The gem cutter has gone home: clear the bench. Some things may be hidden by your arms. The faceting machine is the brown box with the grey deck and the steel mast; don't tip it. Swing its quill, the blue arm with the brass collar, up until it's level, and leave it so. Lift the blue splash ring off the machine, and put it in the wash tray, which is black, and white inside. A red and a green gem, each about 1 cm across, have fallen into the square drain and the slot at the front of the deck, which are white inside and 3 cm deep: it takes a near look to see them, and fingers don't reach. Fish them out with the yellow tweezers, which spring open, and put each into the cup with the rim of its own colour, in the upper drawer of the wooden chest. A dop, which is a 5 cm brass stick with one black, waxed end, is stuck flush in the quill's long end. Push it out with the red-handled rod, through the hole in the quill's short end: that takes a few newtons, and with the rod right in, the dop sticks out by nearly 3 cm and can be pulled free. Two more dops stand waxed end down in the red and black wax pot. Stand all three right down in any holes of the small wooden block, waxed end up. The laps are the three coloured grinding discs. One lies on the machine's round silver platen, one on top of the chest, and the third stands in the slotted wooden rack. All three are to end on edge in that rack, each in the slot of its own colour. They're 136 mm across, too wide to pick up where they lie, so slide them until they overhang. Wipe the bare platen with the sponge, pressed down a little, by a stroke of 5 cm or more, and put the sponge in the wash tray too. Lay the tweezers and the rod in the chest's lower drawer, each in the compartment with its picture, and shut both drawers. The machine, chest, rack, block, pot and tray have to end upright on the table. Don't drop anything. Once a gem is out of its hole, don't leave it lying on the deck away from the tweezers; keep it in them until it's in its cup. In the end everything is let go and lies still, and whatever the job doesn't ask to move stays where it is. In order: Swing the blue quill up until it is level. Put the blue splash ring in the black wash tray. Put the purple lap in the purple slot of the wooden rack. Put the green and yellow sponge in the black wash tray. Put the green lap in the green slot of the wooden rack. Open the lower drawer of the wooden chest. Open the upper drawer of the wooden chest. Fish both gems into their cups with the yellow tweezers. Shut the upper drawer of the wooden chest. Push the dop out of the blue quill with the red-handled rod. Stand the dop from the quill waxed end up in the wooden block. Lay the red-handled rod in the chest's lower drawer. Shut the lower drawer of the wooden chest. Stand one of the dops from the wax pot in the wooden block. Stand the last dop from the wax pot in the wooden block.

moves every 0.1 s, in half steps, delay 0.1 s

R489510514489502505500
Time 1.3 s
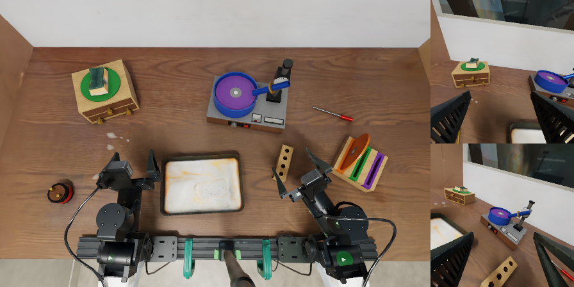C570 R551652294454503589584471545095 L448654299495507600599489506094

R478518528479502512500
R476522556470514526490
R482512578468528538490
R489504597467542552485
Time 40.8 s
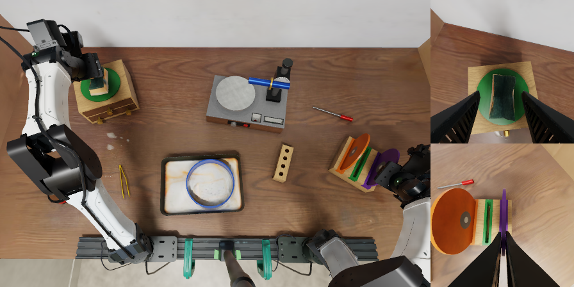C570 R628672290530582548584500446014 L401663371485581556597500525065

R503474505505500493500 L505560488
R504452498506500490500 L504548494499502498500
R502430490508502489500 L504546494
R497428484507502492500 L503540492
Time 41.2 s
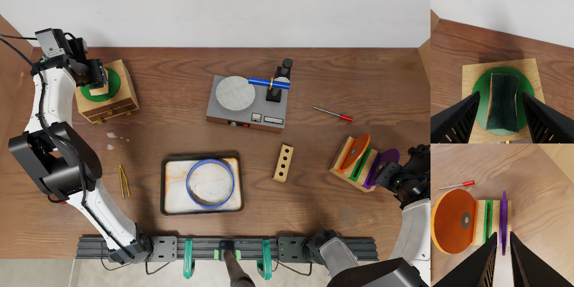C570 R628671289531582548584500446021 L401669371485581556597500525065

R494432487507500492500 L504530494
R496452495504498494500 L504526494
R501464502504498494500 L503526492
R504470505504498494500 L503526492
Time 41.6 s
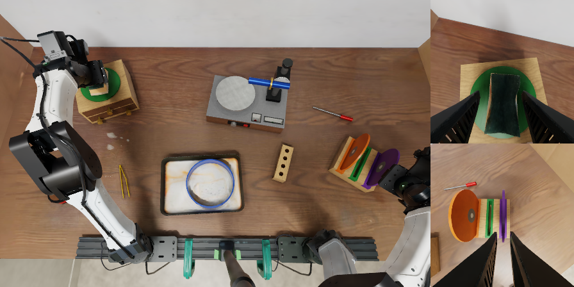C570 R626665286532582548584499446021 L401670371485581557597500525065

R504472505505500496500 L503526492
R504472505505500496500 L504524494
R504472505505500496500 L502516495
R504476505505500496500 L501508497
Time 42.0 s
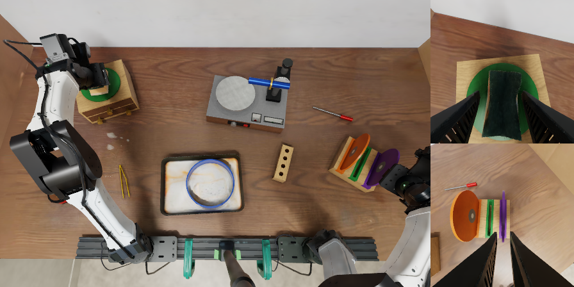C570 R626664287532581549584499446021 L401672370486582555597500525065

R503486501
R500494500
hold
hold
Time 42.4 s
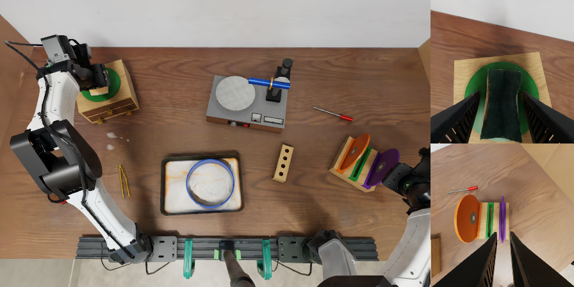C570 R627662287533580550584499446021 L402673370487582555597499524065

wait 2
L498498501501500502460
L498498501501500502460
L499498498501498502478
L499498498501498502480
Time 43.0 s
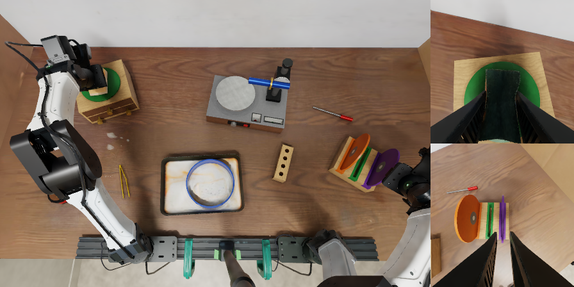C570 R627661287533580550584499446021 L401673370487582555597499524045

L499496498500498500480
L499496498500498500480
L497472504503498501490
L496452506504498503490
L496426506
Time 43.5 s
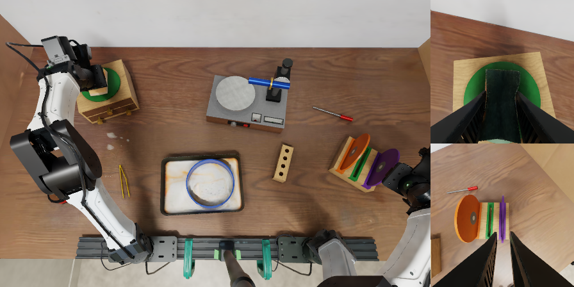C570 R627661287533580550584499446021 L402673370487582555597499524045

L495406509508498503490
L495410513511500504490
L495424509508500503490
L496442506508500503490
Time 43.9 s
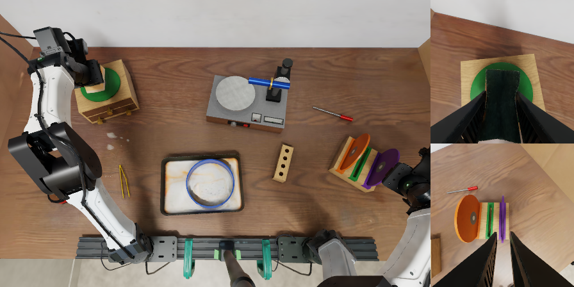C570 R627661287533580550584499446021 L402667369488584553597499524045

L495450512509498505490
L494456510509498505490
L494456510509498505490
L495456512511500504490
L495456512511500504490
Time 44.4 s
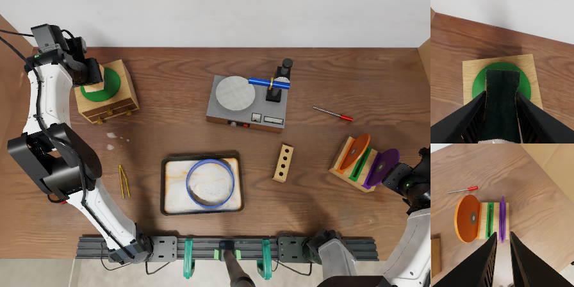C570 R627661287533580550584499446021 L402666368488584552597499524045

L495462509508500503490
L496470506505500502490
L498480501
L499490498
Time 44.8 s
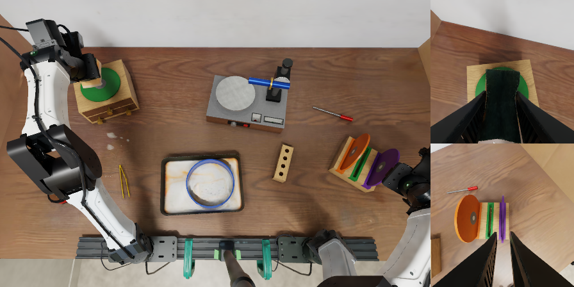C570 R627661287533580550584499446021 L402662370487583555597499524045

L499494498
L501496497
L501494497
L501494497
L499494498
L500496500
hold
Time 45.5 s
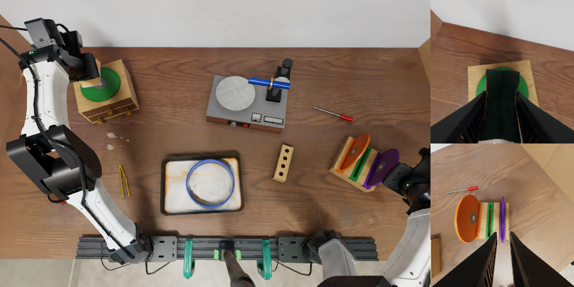C570 R627661287533580550584499446021 L401661370487582555597499524045

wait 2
L529502499500506500490
L557504499500512500490
L596510495498524501490
L631522498496534500490
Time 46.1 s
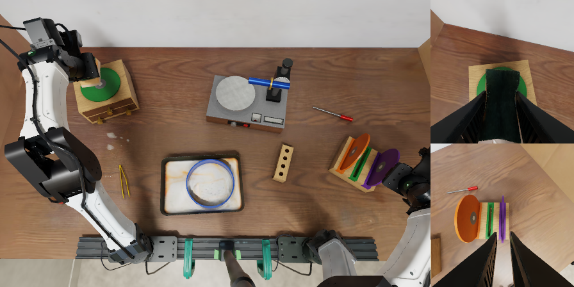C570 R627661287533580550584499446021 L402660369487582556597499524045

L660532499495542498490
L671538498495546498490
L673536498496550497490
L673532498496550497490
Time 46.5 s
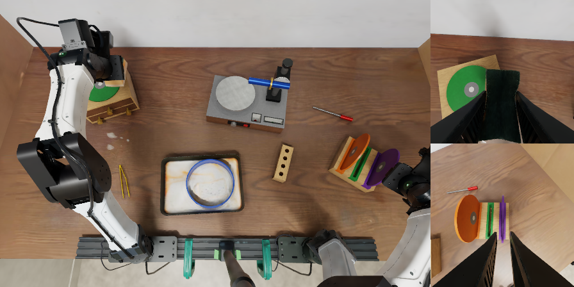C570 R627661287533580550584499446021 L426660369497582558600501503045

L672530496496550497490
L673530493496550497490
L673532493496550497490
L672532491496550497490
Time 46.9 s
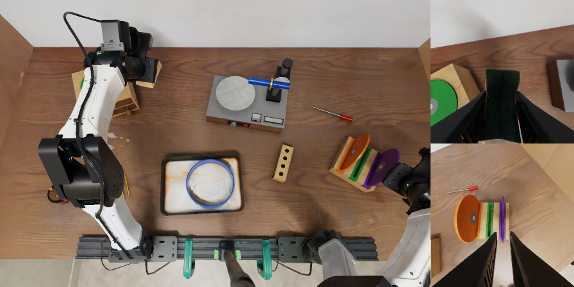C570 R627661287533580550584499446021 L453661370511582557598501479045

L670534492496548497490
L670536497497548499490
L671538503497548499490
L673548502495550498490
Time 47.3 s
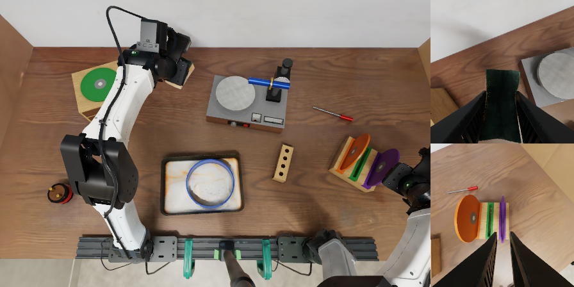C570 R627661287533580550584499446021 L478659369525580555590502456045

L660562495489546501490
L649566489489544501490
L613578489487536502490
L581588489487528502490
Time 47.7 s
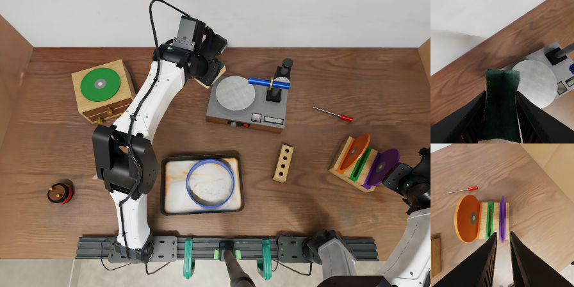C570 R627661287533580550584499446021 L502661369536580548578503438045

L545600491487516502490
L525604492489510501490
L520600490489508501490
L515606481483508502490
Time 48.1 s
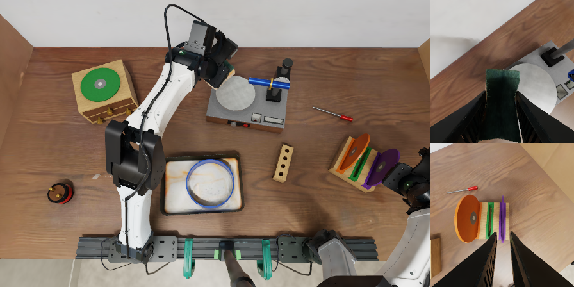C570 R627661287533580550584499446021 L507665370539579548574504433045

L517592485485508501490
L518590487485508501490
L517586485486508503490
L516584483486506503490
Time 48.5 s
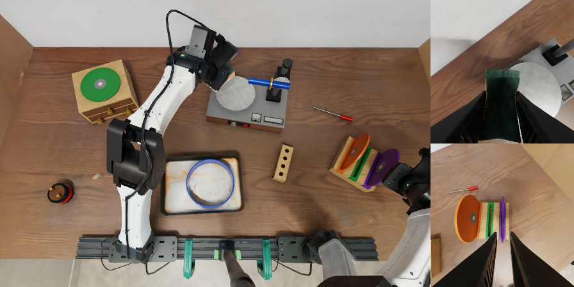C570 R627661287533580550584499446021 L508668370539579547574504433045

L516584474484506503490
L519582466484506503490
L523576455484508503490
L528564448486508503490
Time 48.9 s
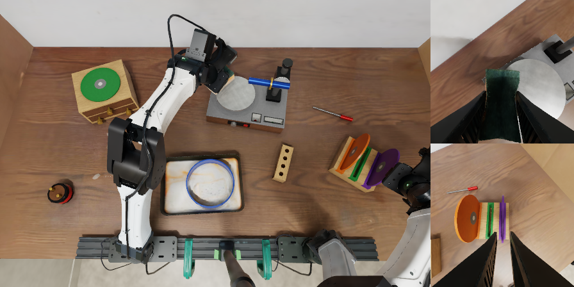C570 R627661287533580550584499446021 L507671369539579546574503433045

L534548441489506501490
L536532433493506499490
L540532422491504500490
L539536421489504501490
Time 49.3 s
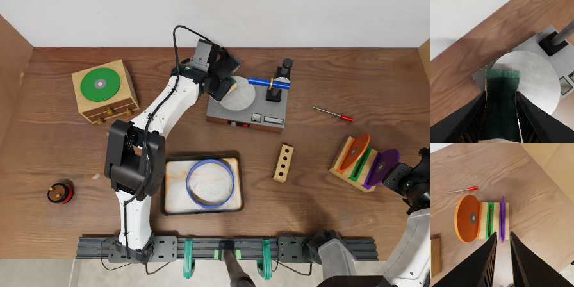C570 R627661287533580550584499446021 L509675364539580545572503431045

L534536428489502501490
L528536435489500501490
L524534444491498500490
L520532450492498502490
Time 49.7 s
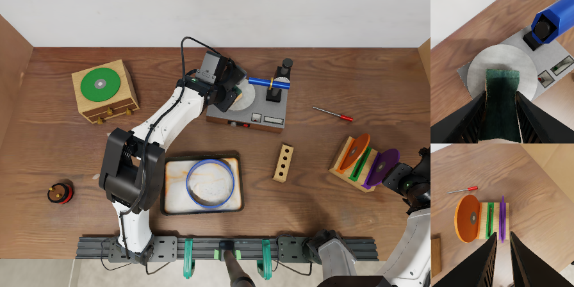C570 R627661287533580550584499446021 L514675355540581543571502430045

L518530460494498501490
L516526470494500501490
L514506478
L509486482496500500490
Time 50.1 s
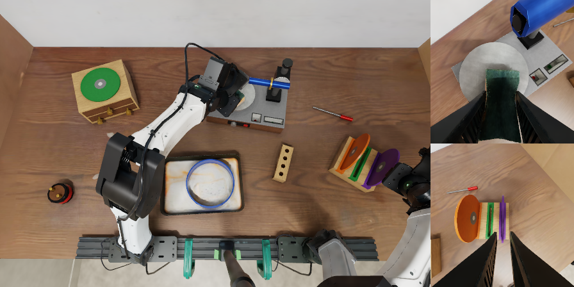C570 R627661287533580550584499446021 L516675351540581543572502430045

L510478484496500500490
L513470489497500499490
L515478495
L515488495
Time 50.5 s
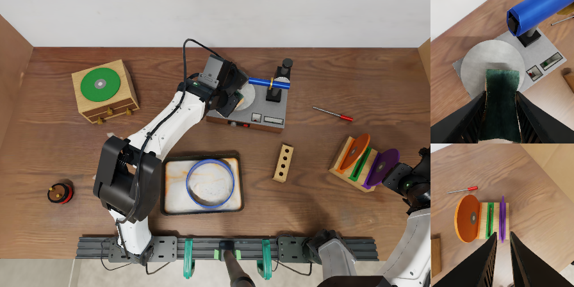C570 R627661287533580550584499446021 L515672349539582541572500431045

L515498495
L515502495
L515502495
L515502495
L513502496
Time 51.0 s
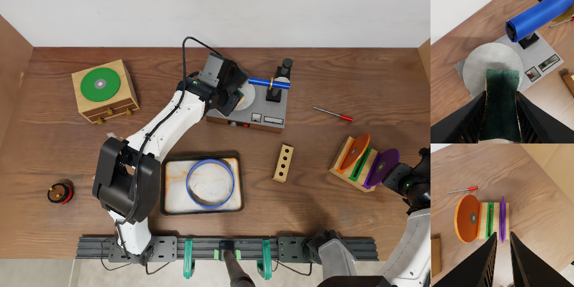C570 R627661287533580550584499446021 L515671348540582542572500431045

L509504496
L504506498
L500506500
L500506500
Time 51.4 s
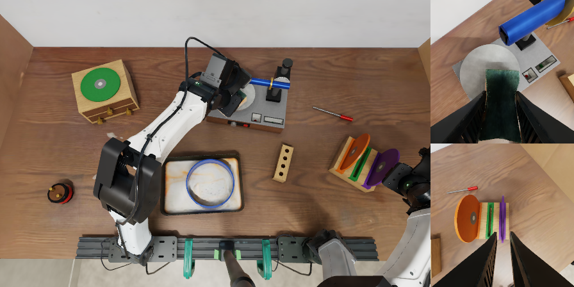C570 R627661287533580550584499446021 L517670348540582541572500430045

L500506500
L500506500
L500506500
L500506500
L500506500
L500504500
L500506500
L497492488
L493480477498504501490
L481488438496518502490
L470494408500530500490
L467502369500550500490
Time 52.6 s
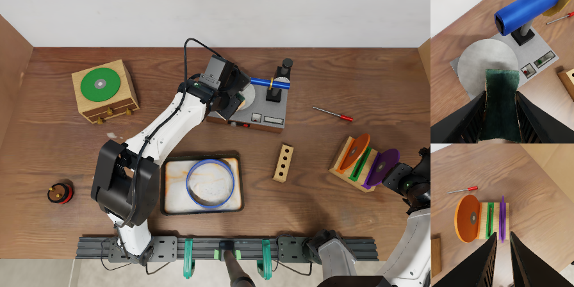C570 R627661287533580550584499446021 L516671345539583539571499430045

L469512355501562497490
L472518347503572496490
L475518345502576495490
L476518342504578494490
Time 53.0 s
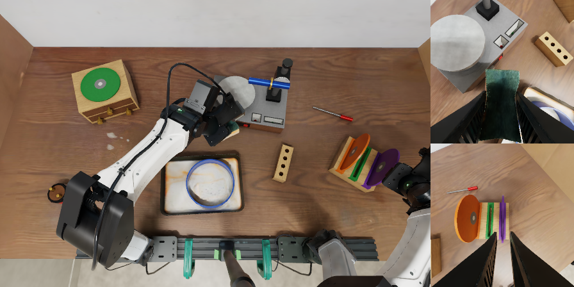C570 R627661287533580550584499446021 L510672321547584525548499412045

L474520339501580493490
L472528338499580494490
L472534340498578492490
L479558375498562492490
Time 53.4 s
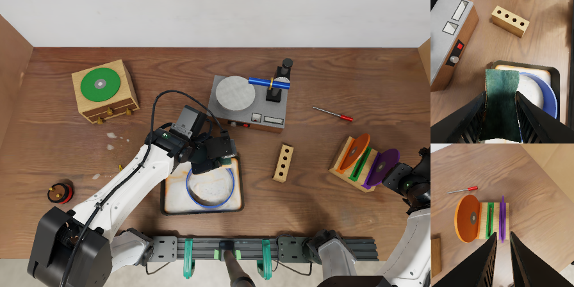C570 R627661287533580550584499446021 L505675299553585508518498402045

L488578408498548492490
L497588444496532493490
L499588462495520494490
L499578471492512497490
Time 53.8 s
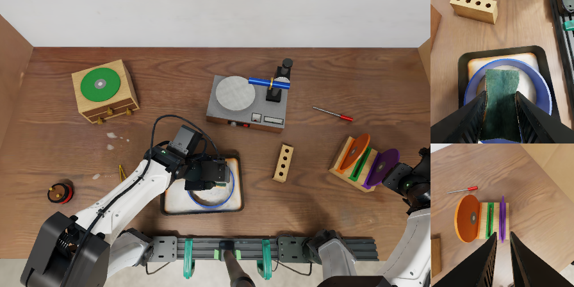C570 R627661287533580550584499446021 L502686287555584497493501400045

L498566472492508497490
L498548474494506496490
L498536474493506495490
L498526472492506497490
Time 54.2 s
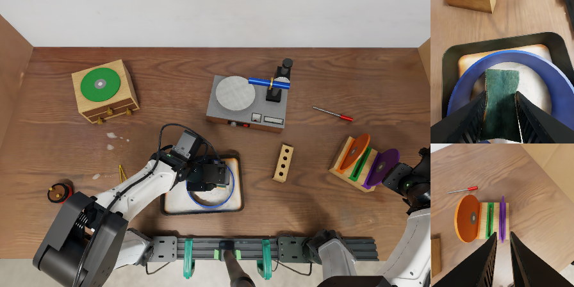C570 R627661287533580550584499446021 L503694287555583498492503400045

L498520472490506498490
L497518470490506498490
L497518470490506498490
L497518470490506498490
L497518470490506498490
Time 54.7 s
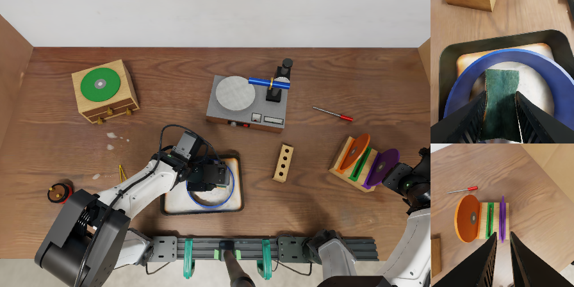C570 R627661287533580550584499446022 L503695287555583497491503400045

L497514477492504497490
L499506485496504495490
L501502493
hold
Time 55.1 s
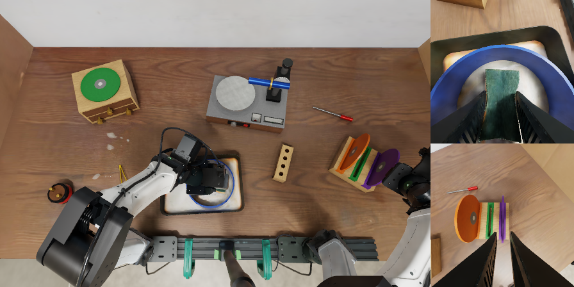C570 R627661287533580550584499446022 L502696284556583494489499401045

hold
hold
hold
hold
L498500501501498502518
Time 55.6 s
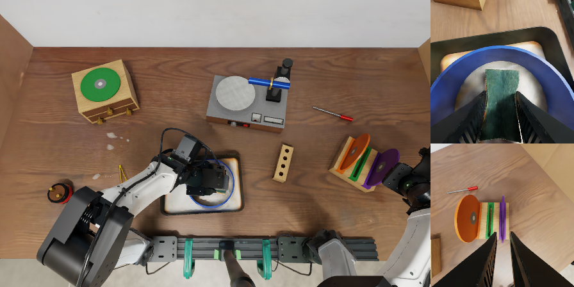C570 R627661287533580550584499446022 L503697283557582492488499401045

L498500501501498502518
L499500503501498502514
hold
hold
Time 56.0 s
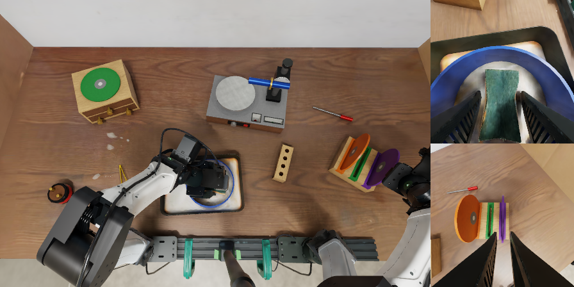C570 R627661287533580550584499446022 L503697283557582493488499401062

hold
L504482518508498498500
L511464532513498494500
L512430539514496493500
L515396539516498492500
L507382564511482495500
L497386584505464497500
L482414609494442501500
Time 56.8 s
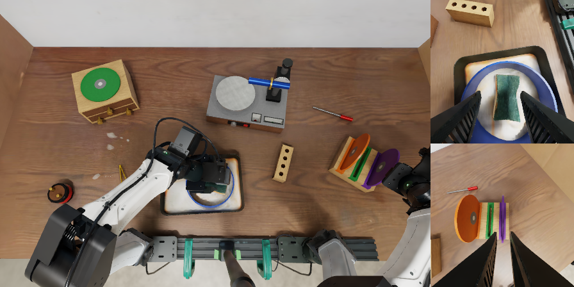C570 R627661287533580550584499446022 L503685288558581496492501400062

L472432621488428503500
L464446627483418502495
L455460622479414502495
L447466619478412500495
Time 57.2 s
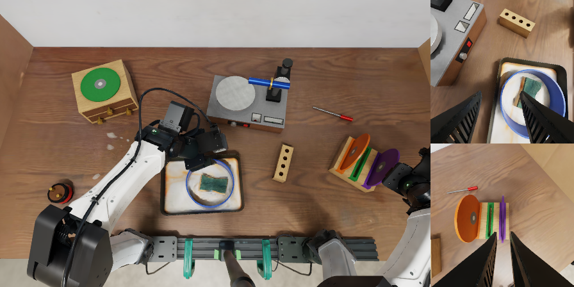C570 R627661287533580550584499446022 L500675306556582512526497404059

L444466621479410497500
L439468621479410494500
L436470619481410494500
L429470615484410490495
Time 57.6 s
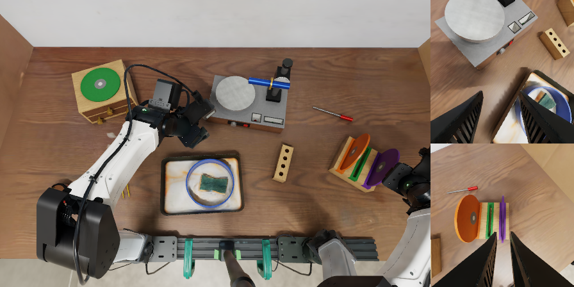C570 R627661287533580550584499446022 L491671324549583527564487425056

L424472613486408489495
L419472611487408486495
L415472613490408485500
L409472609494408483500
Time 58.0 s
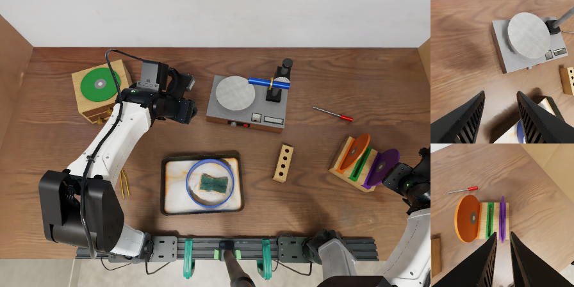C570 R627661287533580550584499446022 L481668340538584539589477461050

L403472606496408482500
L398474601497408481495
L393476599499408480495
L389478592501408479500
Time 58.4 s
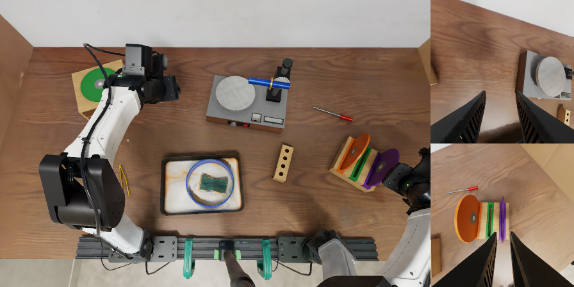C570 R627661287533580550584499446022 L467666356526582550595468504046

L385480588503408479500
L380480581506408477500
L375480577508410476500
L372482570510410475494
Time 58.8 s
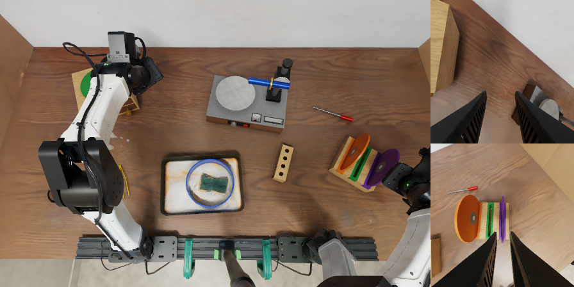C570 R627661287533580550584499446022 L453665367513581558582459539045

L368484567512410474494
L366486559516410474494
L365486555518410473500
L363490547520412472500
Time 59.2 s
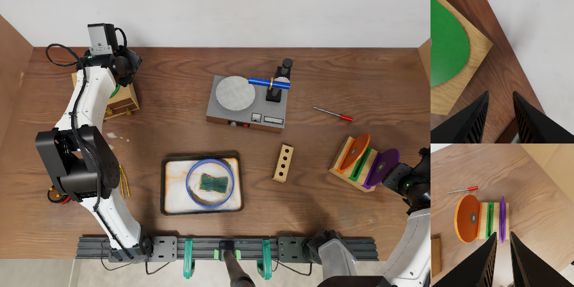C570 R627661287533580550584499446022 L434665377498577563552447567038

L359490545521412474500
L358496537523412473500
L357500530524412472500
L361504521527416473494
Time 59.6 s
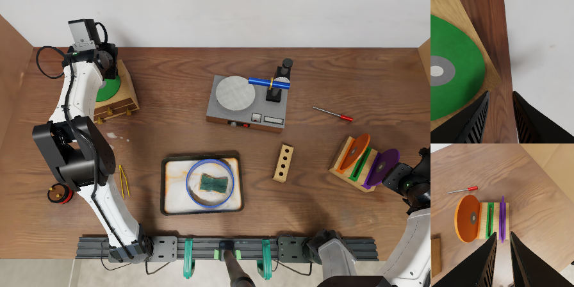C570 R627661287533580550584499446022 L412666384479573565508435575037

L368504516528418475494
L389502510526430481500
L410500508522442485500
L442504504515460490500
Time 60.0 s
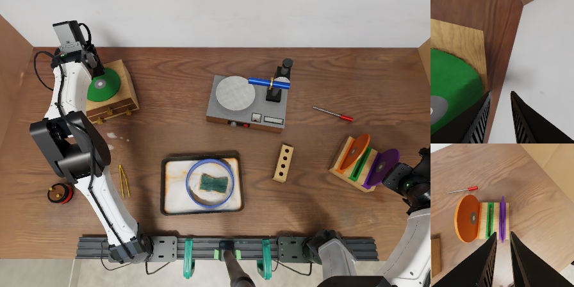C570 R627661287533580550584499446022 L394669387465570563472428564031

L462510503509474496500
L474510502507484501500
L479510502504488503500
L480516496499490503500
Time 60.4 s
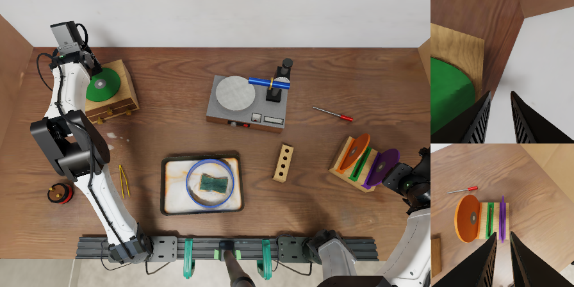C570 R627661287533580550584499446022 L390668388461567564463425555031

L483518493496492502500
L483520493495492503500
L483520493495494503500
L483518493495494503500
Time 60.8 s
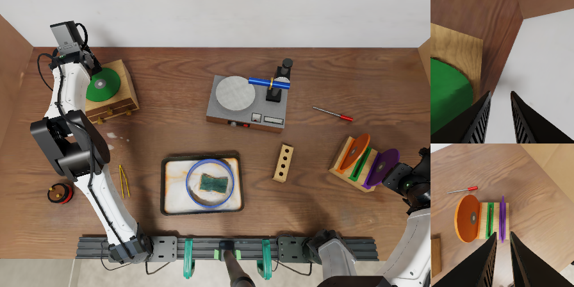C570 R627661287533580550584499446022 L390668388460566564462425554031

L486516494496494502500
L488506495
L492500497
L496498500
